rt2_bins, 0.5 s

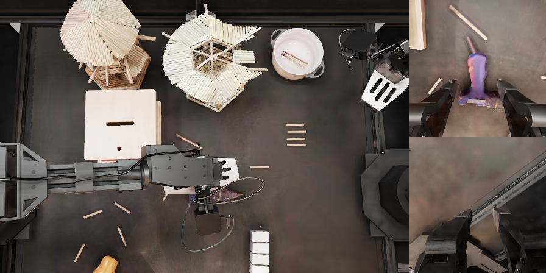R 215 -370 106, -2 -2 -100, 76 -65 -1, 25. L 48 -2 42, 1 -1 -100, 19 -98 1, 58. Camera -2 -3 871, 16 -1 -99, -1 -100 1

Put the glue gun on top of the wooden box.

0 128 128 128 128 128 128 142 128 128 120 128 128 128 3
